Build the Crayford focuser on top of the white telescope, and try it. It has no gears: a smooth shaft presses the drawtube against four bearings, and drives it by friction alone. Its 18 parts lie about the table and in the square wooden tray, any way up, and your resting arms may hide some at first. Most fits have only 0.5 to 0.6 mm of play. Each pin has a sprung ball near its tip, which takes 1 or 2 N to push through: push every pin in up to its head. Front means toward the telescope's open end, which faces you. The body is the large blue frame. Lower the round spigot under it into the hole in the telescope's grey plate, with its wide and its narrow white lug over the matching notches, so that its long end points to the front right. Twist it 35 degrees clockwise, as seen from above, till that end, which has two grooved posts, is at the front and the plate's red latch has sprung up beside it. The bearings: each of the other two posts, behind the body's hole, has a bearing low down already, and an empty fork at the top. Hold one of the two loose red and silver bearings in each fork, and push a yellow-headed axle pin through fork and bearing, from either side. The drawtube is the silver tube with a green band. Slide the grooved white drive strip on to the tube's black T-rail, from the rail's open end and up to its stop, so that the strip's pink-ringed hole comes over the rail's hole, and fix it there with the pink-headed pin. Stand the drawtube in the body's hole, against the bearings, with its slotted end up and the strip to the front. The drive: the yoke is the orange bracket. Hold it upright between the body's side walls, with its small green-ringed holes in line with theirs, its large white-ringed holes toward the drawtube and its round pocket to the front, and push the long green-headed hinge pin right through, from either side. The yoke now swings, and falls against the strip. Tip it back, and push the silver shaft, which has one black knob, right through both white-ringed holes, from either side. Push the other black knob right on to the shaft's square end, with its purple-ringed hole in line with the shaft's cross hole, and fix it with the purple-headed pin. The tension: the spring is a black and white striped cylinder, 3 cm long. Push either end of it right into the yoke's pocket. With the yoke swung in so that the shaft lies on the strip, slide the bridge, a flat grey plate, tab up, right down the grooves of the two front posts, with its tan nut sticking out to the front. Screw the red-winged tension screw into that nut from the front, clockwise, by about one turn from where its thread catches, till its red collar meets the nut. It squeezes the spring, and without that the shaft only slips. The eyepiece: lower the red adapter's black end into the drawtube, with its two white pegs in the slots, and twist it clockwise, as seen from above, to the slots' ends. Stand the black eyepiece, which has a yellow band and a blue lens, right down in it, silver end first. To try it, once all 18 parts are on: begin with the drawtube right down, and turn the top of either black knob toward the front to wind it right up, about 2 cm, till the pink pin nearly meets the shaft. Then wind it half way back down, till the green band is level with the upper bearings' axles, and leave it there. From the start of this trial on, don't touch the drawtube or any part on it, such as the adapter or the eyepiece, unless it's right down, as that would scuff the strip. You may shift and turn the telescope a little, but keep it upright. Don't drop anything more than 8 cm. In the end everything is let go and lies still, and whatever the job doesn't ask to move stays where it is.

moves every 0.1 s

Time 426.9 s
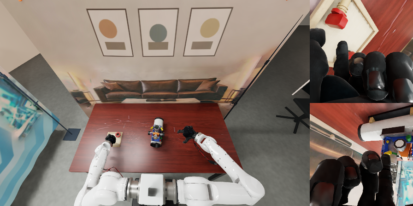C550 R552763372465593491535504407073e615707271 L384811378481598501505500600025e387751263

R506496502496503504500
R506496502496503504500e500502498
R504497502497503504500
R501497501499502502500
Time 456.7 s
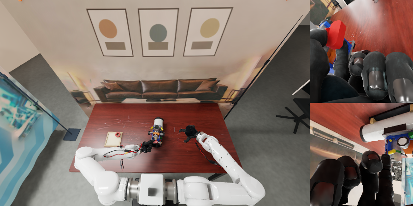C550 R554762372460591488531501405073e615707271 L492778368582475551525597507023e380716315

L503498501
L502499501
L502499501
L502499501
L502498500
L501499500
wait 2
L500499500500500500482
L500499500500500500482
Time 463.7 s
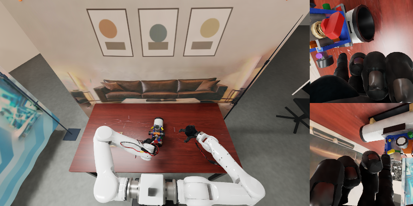C550 R554762372460591488531501405073e615707271 L488775366570539560441579517070e410692340

L476484500503505503507
L475488503505509505500
L475492504506512507500e487468487
L476494503506513508500e492465487
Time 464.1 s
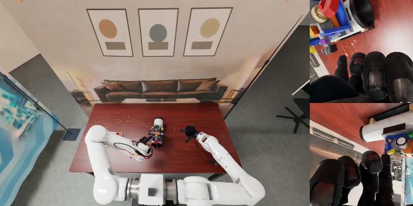C550 R554762372460591488531501405073e615707271 L480771367576541551439573531073e404681336

L476492505507515509500
L477493504507515509500
L476495505507514509500
L477495504507514509500e490479484
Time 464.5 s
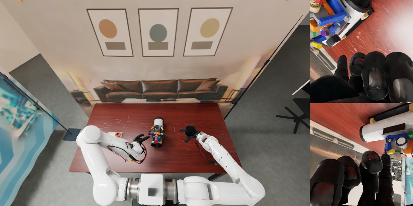C550 R554762372460591488531501405073e615707271 L472769368581545537441561552073e400672330

L476496504506514508500e490479483
L477495504506514508500
L476495505507513509500
L477495505507514509500
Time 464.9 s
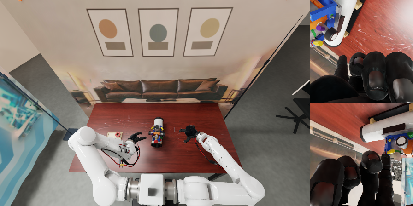C550 R554762372460591488531501405073e615707271 L465768369582552523449549570073e396665324

L477496505506514509500
L476496506506514508500
L477496507507514508500e493488484
L476496507507513508500e494489486
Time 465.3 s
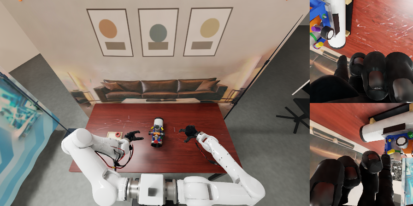C550 R554762372460591488531501405073e615707271 L458767370580560510462537585073e395659319

L477496506507513508500
L478496506507514509500
L478496506507514509500
L478496506507514509500
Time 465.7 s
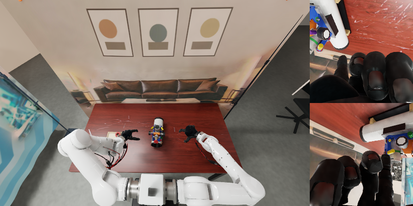C550 R554762372460591488531501405073e615707271 L450765371573568499478524594073e395655316

L478497506507514509500
L479497506507515509500
L479497506507515509500
L478497506507514509500e500496496
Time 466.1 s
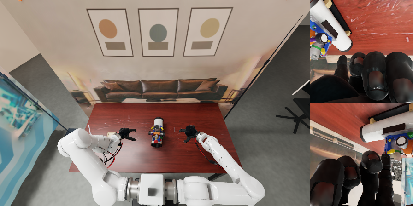C550 R554762372460591488531501405073e615707271 L443765373563577491498513599073e398652315

L479497506507514509500e499498496
L479496507506514508500
L481496506506514507500
L483497506506512507500
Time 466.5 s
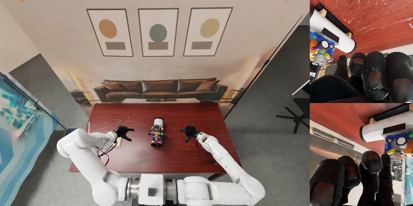C550 R554762372460591488531501405073e615707271 L436764374552584485519506598073e398652314

L487498505505508505500
L490499504504507504500
L491499502503507504500
L491499502503507504500
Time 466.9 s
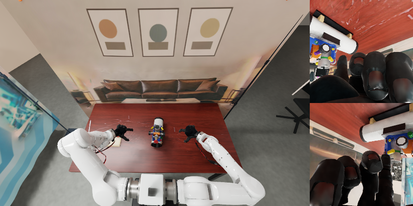C550 R554762372460591488531501405073e615707271 L433763375545588485529502596073e398651314

L493499502502505503500
L493499503502505503500
L492499502503507504500
L494500502502504503500
